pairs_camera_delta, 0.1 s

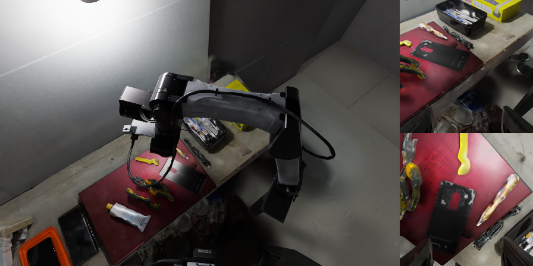R -98 37 632, -16 46 88, 12 -87 48, 59. L -1 271 513, 6 -58 82, 100 6 -3, 55. Camera 759, 0 -48 -88

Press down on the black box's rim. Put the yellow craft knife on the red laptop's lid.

done
